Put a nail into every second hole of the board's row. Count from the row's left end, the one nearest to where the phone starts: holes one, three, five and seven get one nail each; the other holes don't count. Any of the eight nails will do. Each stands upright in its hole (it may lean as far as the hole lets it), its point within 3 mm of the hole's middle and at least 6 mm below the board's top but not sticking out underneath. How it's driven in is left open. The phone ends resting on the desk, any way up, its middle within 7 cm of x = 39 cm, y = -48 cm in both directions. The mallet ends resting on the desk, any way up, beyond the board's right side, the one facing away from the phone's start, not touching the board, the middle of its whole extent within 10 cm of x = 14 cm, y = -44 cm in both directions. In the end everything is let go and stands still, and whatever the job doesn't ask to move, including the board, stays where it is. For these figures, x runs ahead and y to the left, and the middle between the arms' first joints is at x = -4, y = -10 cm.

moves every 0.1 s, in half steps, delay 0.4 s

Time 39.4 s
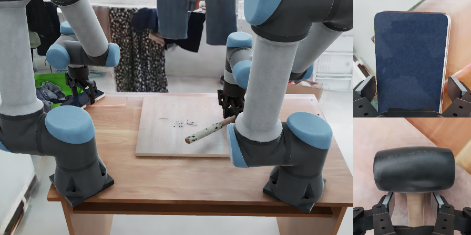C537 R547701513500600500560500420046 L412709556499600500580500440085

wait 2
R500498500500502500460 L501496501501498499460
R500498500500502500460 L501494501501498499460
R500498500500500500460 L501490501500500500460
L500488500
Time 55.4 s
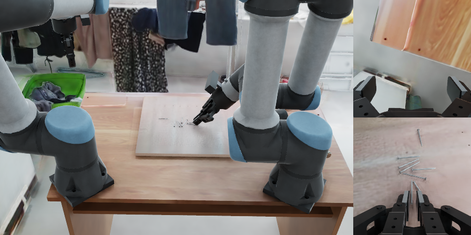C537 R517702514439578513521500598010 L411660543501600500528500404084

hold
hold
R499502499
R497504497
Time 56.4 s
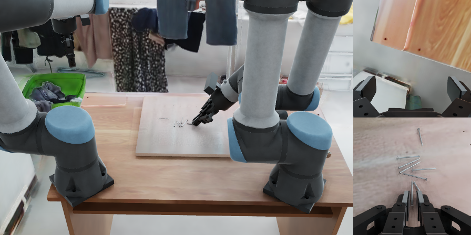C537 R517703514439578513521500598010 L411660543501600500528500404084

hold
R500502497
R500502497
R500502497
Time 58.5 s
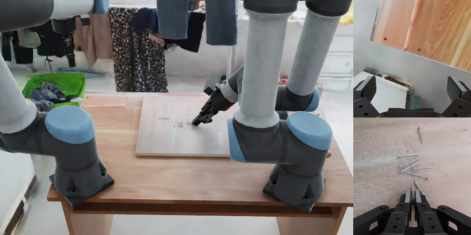C537 R516703514440579514521500598004 L411660543501600500528500404084

R481458524453524498496
R470448538428538494496
R461446552404554487496
R452446560389564480496
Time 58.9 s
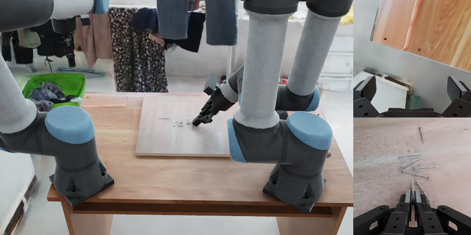C537 R517703514440579513522501598004 L411660543501600500528500404084

R446452565382570470496
R442456570379574461496
R439466575381574451496
R436472578382574441496
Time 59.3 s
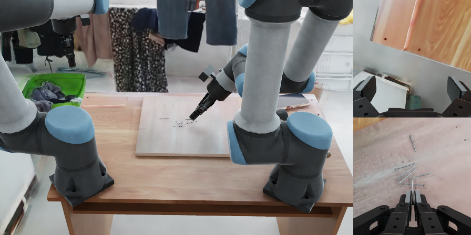C537 R514698517442582500535525590004 L411660543501600500528500404084

R432480582387572431496
R432486585390572423496
R429498588397568416496
R428508589400566410496
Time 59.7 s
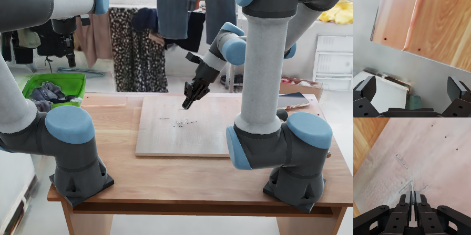C537 R507693525450583474564555554004 L411660543501600500528500404084

R433520581414556414496
R439530572425548419496
R452536554446534438496
R465540539461522454496
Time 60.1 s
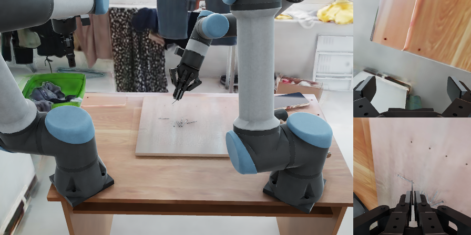C537 R500691535463577449589546505004 L411660543501600500528500404084

R478534524478514471496
R487526515488508484496
R491518508495504491496
R494512506
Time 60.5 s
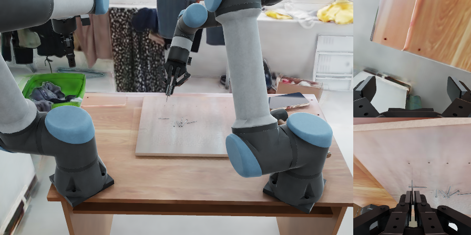C537 R493692543474569432596515477004 L411660543501600500528500404084

R496510504
R497508503
R497506503
R499504501
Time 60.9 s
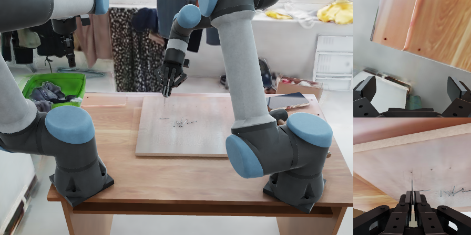C537 R491695546477565428596501471004 L411660543501600500528500404084

hold
hold
hold
hold
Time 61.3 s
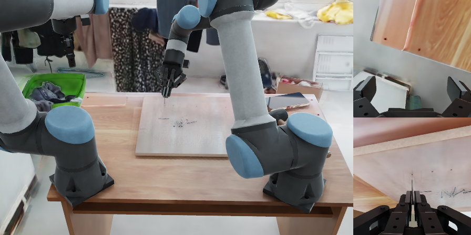C537 R490696546478565427596500471004 L411660543501600500528500404084

hold
R501502499500500497496
R501504499497500494496
R501504499497500494496
R501504499
R501504499
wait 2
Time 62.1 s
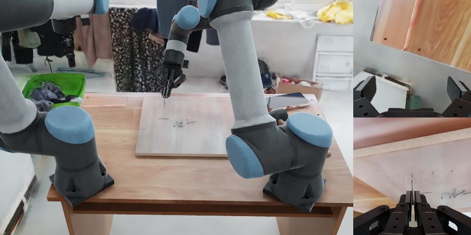C537 R490697546478565427596500471004 L411660543501600500528500404084

hold
hold
hold
hold
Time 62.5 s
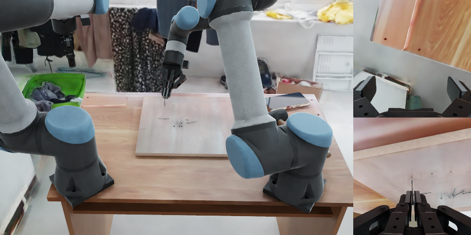C537 R490697546479565427596497471004 L411660543501600500528500404084

hold
R500502500
hold
R499504501
R500504500
R500506500
R500504500
R500506500
R500506500
R500508500
R500508500
R500508500
R501508499
R501508499
R501508499
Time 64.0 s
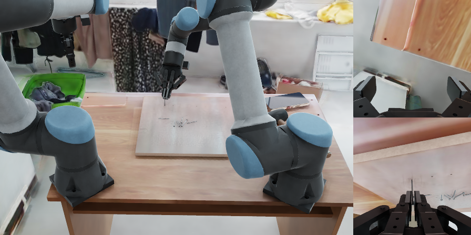C537 R490698546480565427596497471004 L411660543501600500528500404084

R501506499
R501506499
R501506499
R501506499
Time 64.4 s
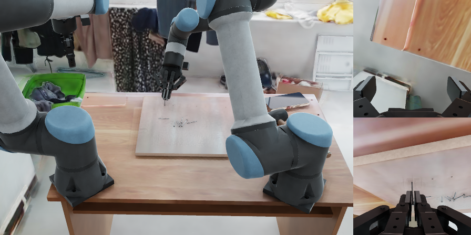C537 R490699546480565427596497471004 L411660543501600500528500404084

R501506499
R501504499
hold
hold
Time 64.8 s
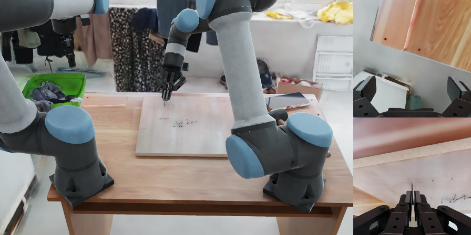C537 R490700546480565427596497471004 L411660543501600500528500404084

hold
hold
hold
R500500500500500500514
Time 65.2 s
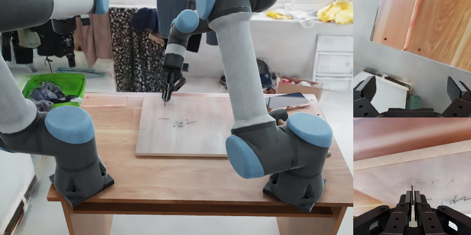C537 R490701546480565427596497471004 L411660543501600500528500404084

R500498500500500500506
R500498500500500500506
R500498500500500500506
hold
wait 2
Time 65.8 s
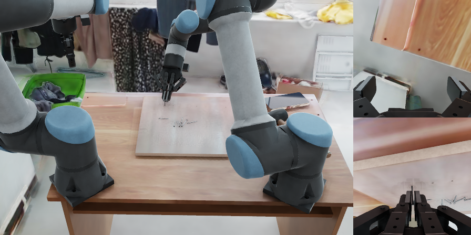C537 R491701546480565427596497471008 L411660543501600500528500404084

hold
hold
hold
hold
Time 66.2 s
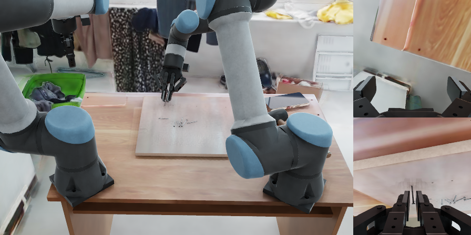C537 R491701546480565427596497471010 L411660543501600500528500404084

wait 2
R500484508503502492500
R501470516505504482500
R497458508514516451500
R490448498524524421500
R482450481536538396500
R475454466546546381500
R470462454559556377500
R466470444570560377500
R462482434581564383500
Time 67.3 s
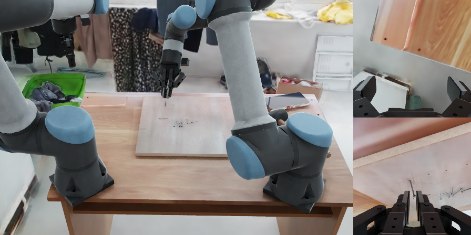C537 R491697547488570430592482466010 L411660543501600500528500404084

R459490429590566388500
R458502421602568399500
R458512419609568406500
R460528421609562420500
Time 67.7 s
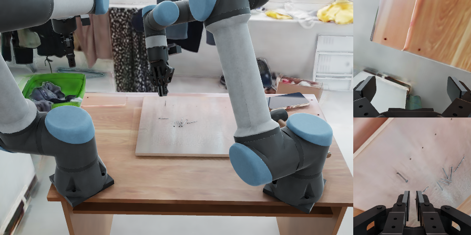C537 R488692542515583446564451442010 L411660543501600500528500404084

R465540426604554433500
R474550442584540452500
R484556454561528469500
R492544472539516482500
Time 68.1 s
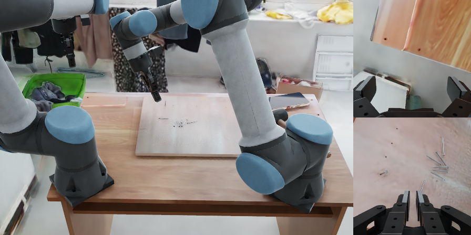C537 R483692533543586472522460411010 L411660543501600500528500404084

R496532482521508490500
R499522490511504495500
R499514493504502496500
R499510496
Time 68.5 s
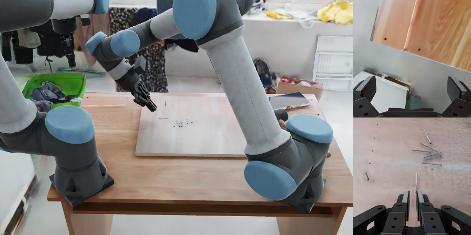C537 R480696526558581492500490400010 L411660543501600500528500404084

R499508496
R500506497
R499504499
hold
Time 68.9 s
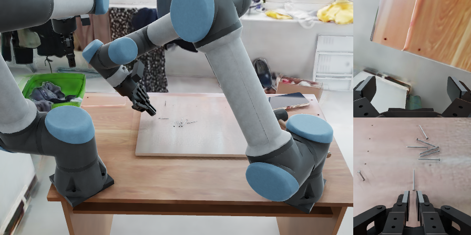C537 R479699525561579497496499400010 L411660543501600500528500404084

hold
hold
hold
hold
